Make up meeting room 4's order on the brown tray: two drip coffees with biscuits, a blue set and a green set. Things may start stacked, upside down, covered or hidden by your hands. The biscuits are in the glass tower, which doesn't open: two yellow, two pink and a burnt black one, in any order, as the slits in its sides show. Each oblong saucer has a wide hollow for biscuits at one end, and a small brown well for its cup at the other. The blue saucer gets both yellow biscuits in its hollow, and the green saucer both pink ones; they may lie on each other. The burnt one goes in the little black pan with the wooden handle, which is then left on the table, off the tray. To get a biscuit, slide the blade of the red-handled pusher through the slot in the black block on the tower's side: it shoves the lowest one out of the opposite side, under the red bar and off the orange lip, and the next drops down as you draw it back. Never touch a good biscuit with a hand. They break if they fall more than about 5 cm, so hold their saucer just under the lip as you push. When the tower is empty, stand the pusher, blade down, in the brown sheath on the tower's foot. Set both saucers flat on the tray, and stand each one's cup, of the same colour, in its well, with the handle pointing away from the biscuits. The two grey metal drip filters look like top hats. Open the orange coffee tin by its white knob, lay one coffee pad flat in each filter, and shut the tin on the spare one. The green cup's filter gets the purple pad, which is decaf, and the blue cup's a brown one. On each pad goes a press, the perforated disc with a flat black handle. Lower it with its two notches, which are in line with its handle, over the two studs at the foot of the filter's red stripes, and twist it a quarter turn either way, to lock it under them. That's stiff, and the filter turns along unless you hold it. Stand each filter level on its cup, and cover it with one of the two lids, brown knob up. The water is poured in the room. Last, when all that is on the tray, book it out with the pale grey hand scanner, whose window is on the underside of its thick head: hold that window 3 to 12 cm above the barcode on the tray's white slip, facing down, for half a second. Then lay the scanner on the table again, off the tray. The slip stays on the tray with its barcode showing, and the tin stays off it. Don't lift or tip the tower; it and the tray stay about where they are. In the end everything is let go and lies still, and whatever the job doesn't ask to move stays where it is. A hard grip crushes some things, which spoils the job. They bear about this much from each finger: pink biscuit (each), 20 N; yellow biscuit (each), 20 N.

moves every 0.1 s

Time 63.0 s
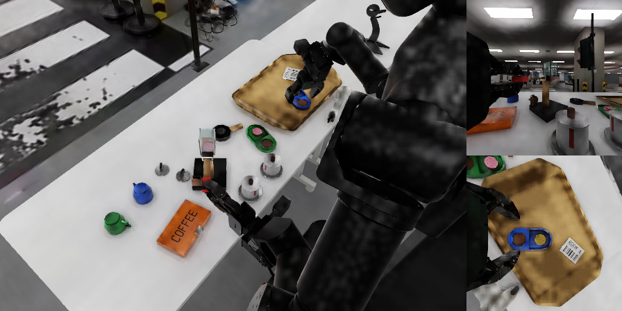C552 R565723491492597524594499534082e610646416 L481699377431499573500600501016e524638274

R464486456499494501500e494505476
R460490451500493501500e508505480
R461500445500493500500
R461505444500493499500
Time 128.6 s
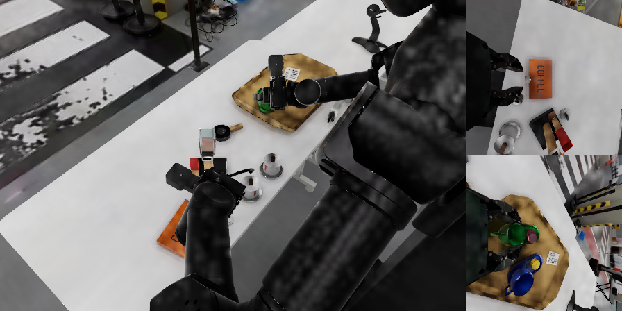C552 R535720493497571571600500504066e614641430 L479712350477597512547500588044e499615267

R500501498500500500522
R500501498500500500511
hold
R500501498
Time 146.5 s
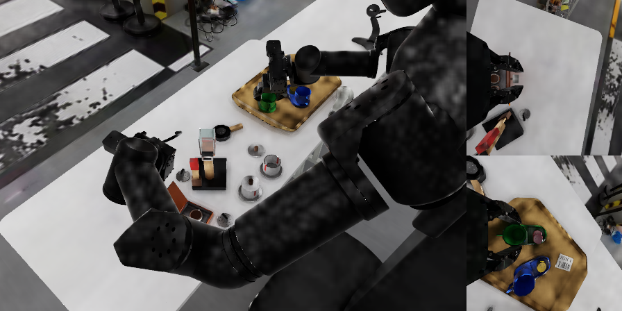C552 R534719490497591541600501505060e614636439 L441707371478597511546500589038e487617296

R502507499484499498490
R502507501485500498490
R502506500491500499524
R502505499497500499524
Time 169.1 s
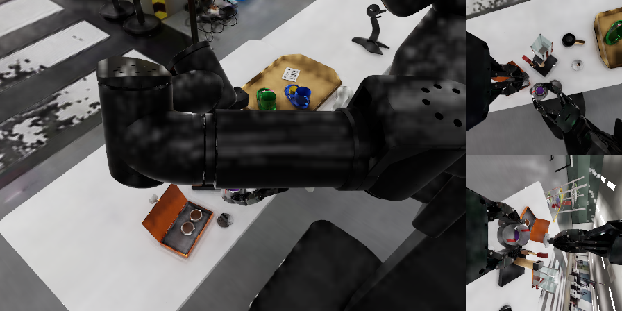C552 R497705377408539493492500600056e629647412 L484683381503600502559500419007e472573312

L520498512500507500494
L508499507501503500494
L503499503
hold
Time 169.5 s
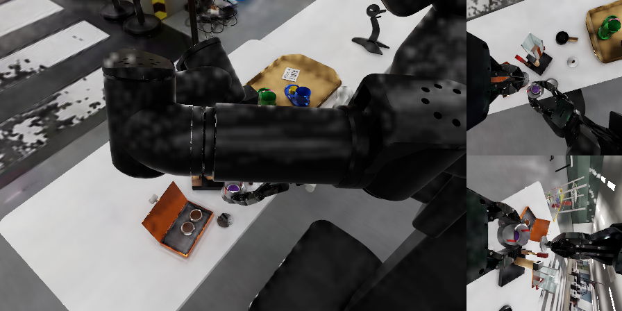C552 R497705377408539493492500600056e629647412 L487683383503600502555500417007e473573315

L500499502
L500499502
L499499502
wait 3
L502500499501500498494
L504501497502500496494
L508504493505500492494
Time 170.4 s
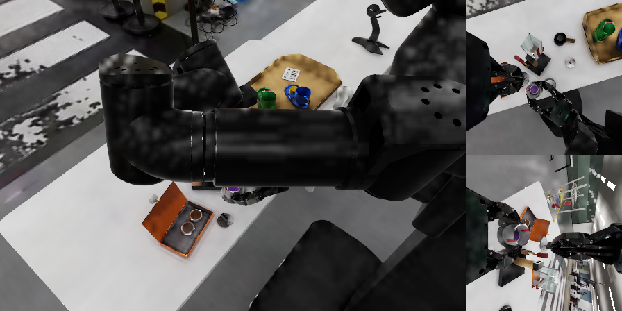C552 R497705377408539493492500600056e629647412 L489683383508600506555501417007e472573311

L513506491507500489494
L516509485508499486494
L519510485510499483494
L517510485509499484494
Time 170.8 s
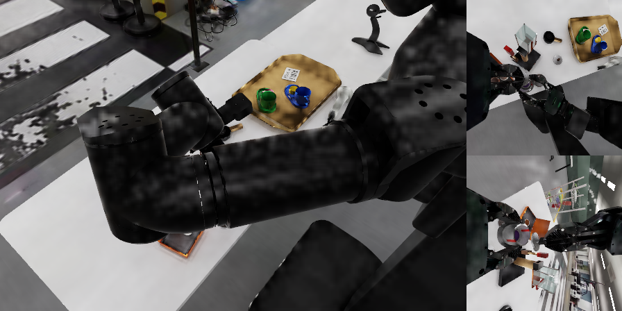C552 R497705377408539493492500600056e629647412 L495685379528594519555501417007e473578296

L513510486508499487494
L510507490505499491494
L506506492502499494494
L503507497501500497494
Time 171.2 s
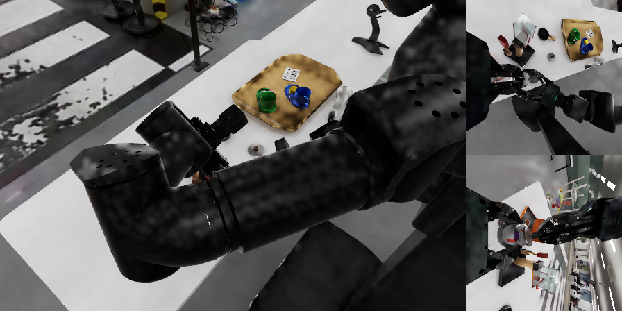C552 R497705377408539493492500600056e629647412 L499687376538589526556500417007e475581289

L500511497
L500513498
L501513498
L500512498
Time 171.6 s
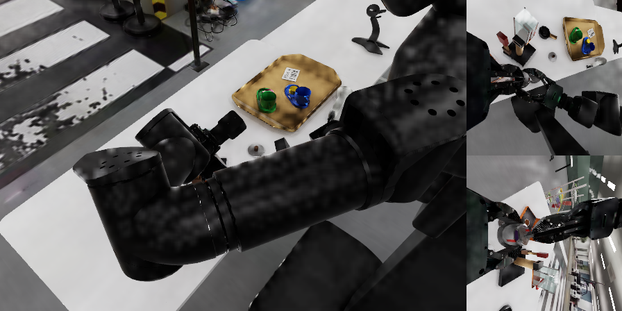C552 R497705377408539493492500600056e629647412 L499692376539588526556500417007e475583290

L499512497
L500508499495500507494e498503508
L502504501491500514494e496498520
L506499504490501516494
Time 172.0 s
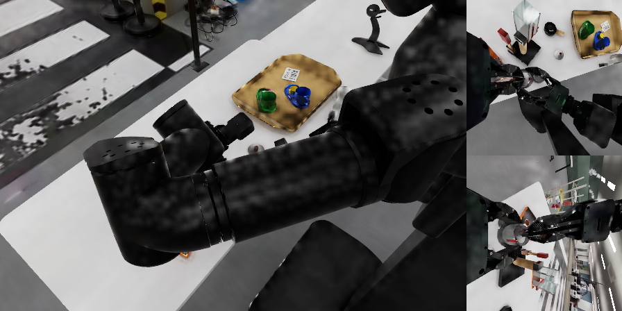C552 R497705377408539493492500600056e629647412 L499695375527595518557500418007e474584296

L505498504489501516494
L505498504489501517494
R501502502 L505499504489501517494
R501502502 L504503503494501510494
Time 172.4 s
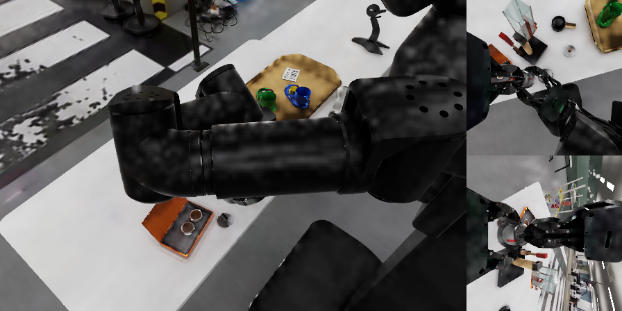C552 R497705377408539493492500600056e629647412 L500695377505600503557500418007e473583313

R501502501 L502507502
L500509499
L500510499
L501510499
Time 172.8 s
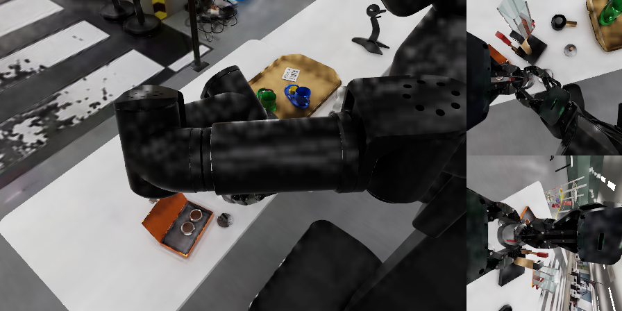C552 R497705378408539493492500600056e629647412 L500698377504600503556501417007e473585316

L501510499
L501507499
L500503499
hold
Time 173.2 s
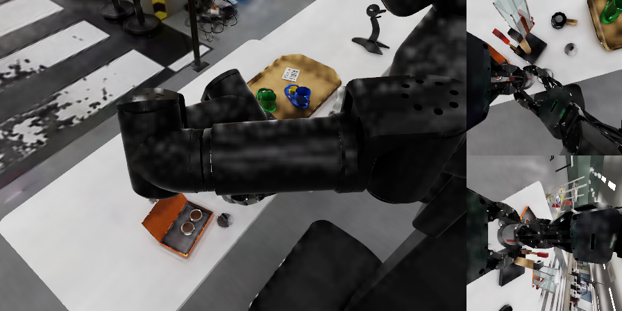C552 R497706378408539493492500600056e629647412 L501700377504600503556500417007e474587317

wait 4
L500501499500500500514
L500500499500500500506
hold
hold
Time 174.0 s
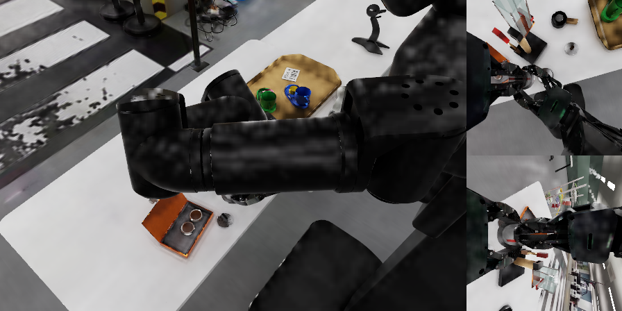C552 R497705377408539493492500600056e629647412 L501700377504600503556500417013e474587317

L500501500500500500488
L500502500500500500488
L500501500500500500493
L500501500500500500494
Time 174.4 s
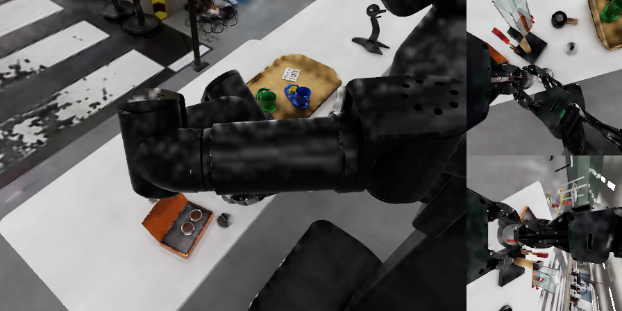C552 R497705377408539493492500600056e629647412 L501700377504600503556500417006e474587317

L500501500500495500494
L500501500500490500494
L500501500499480499494
L500500500499473499494
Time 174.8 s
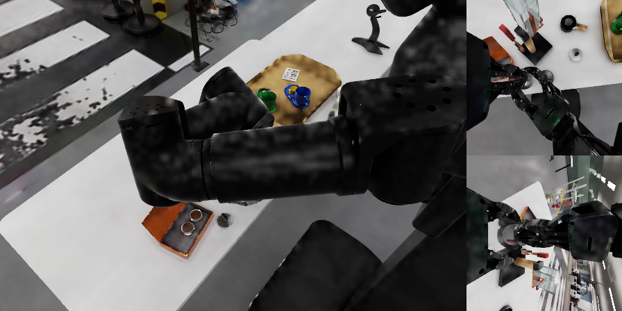C552 R497706377408539493492500600056e629647412 L501700377503600503572499431007e475593316

L500501501499468500494
L501501501499466499494
L500501502499466499494
L500501502499465499494e516533496
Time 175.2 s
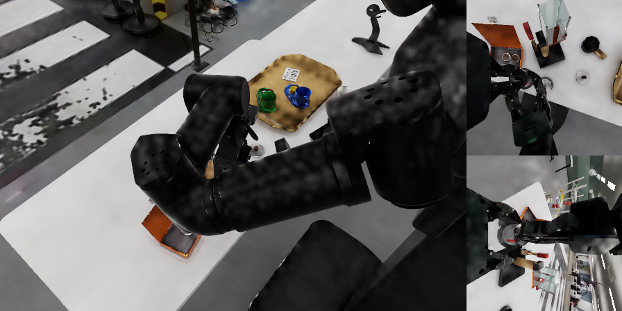C552 R497706377408539493492500600056e629647412 L501700377502600502595499469007e481609313

L500501502499463499494
L498501500499460499494
L498501499498457499494
L498501497497458499494
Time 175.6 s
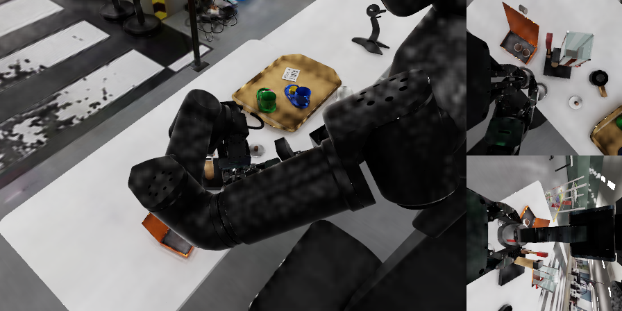C552 R497705378408539493493500600056e629647412 L500700378501600502598498521007e483614309

L500502497498466499494
L500502498499470500494
L500502498499478500494e500499487
L500501499499485500494e498496492
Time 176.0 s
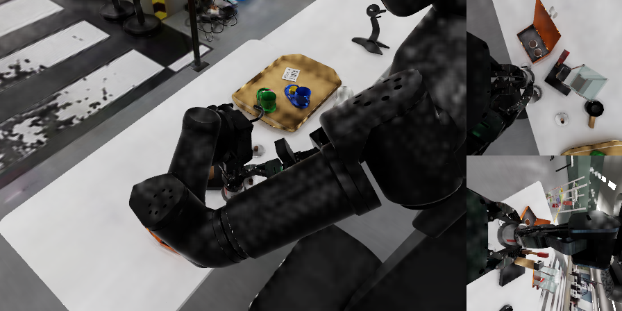C552 R497706378408539493492500600056e629647412 L501700377502600501583498556007e484615302

L499500499500494500494
hold
hold
hold
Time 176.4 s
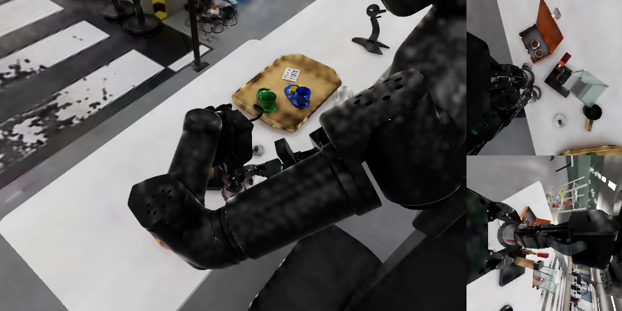C552 R497706378408539493492500600056e629647412 L501700377502600501581498559006e484614302

hold
L499500499500500500514
L500499499500500500505
L500498500
L500496500
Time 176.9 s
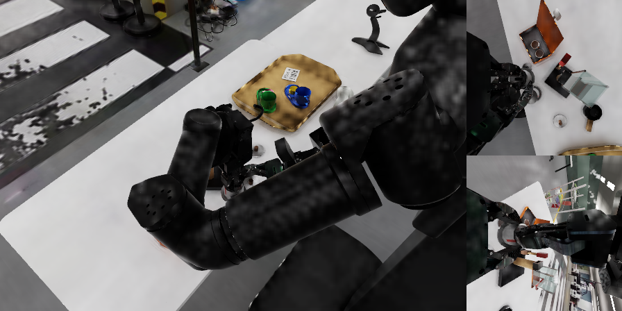C552 R497705377408539493492500600056e629647412 L500700377502600501581498559011e483614301

R501502501 L500492500e494490501
R501502501 L500489501e492487501
R501503501 L495486500500504501505
R501503501 L491485498500507500505
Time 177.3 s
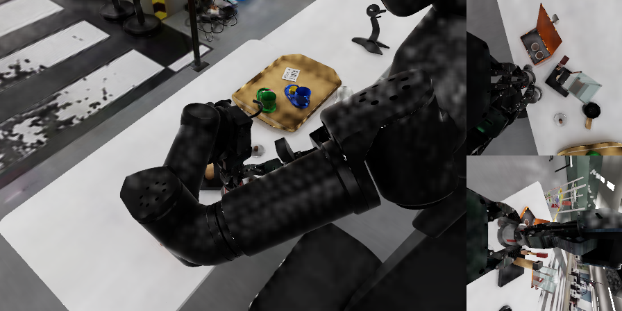C552 R497705377408539493492500600056e629647412 L499696376502600501583498556013e481610302

R501502501 L479488496500514500515
L469492494500520501513
R503499505 L462502492500525501523
R506497509 L463510492500528501517
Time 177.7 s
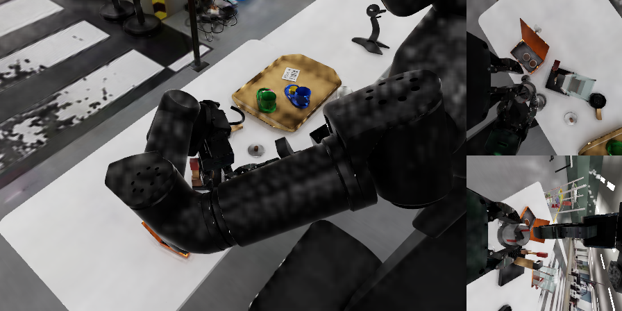C552 R497705378408539493492500600056e631646413 L487696372500600500596500526032e479605305

R513494520500502500490 L467518493500527500518
R519491526500503500490 L475524496500526499511e496490508
R525490535500504500490 L482534495499529499509e493483507
R528490540500504500490 L481540492499534501505e492481507
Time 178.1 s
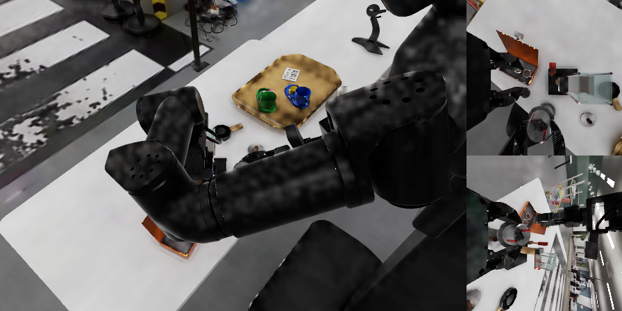C552 R503702388408539495495500600056e637644418 L477704371500600501600500499046e478603308

R530492544500505500490 L484542491499535500500e495486507
R530494543500505500490 L489541489498532499500
R530497543500504500490 L496530489497522500500
R530499543500504500490 L497520492498513500500
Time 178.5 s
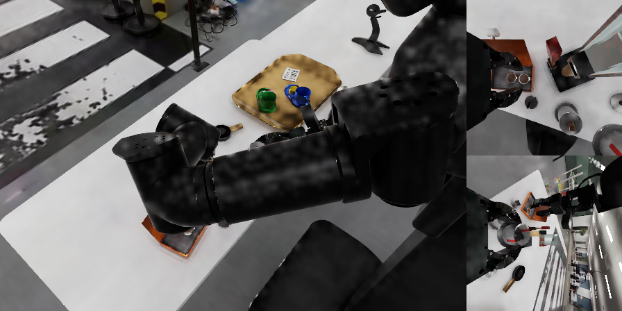C552 R517699407408538502502500600056e650635427 L472719369500600500591500458048e477600310

R530500544500504500490 L499509498499506500500
R531502542500504500490 L499503499
R531504543500504500490e521482507 L501499502
R532506543500504499490e519483505
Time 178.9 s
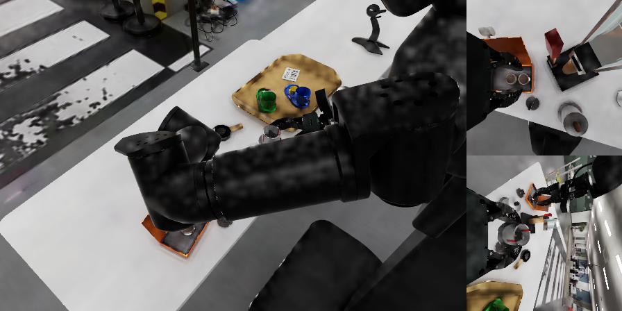C552 R528699424407537506507501600056e657628432 L471721368499600499589500455048e477600311

R532506545500505499490
R531506545500505499490
R531506544500505500490
R532506544500504500490
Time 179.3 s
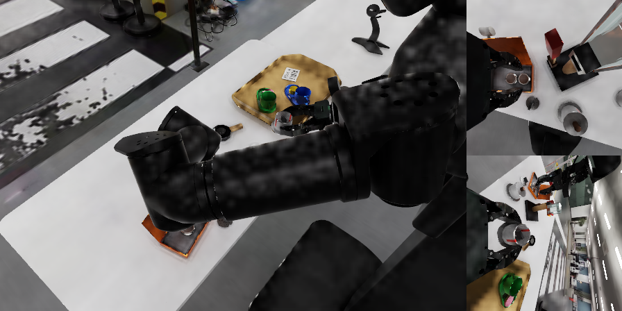C552 R540701441408537511513502599056e663622435 L471721368499600499589500455048e477600311

R532507544500504499490
R532506545501504499490
R528503540501504499490
R526503535501504499490
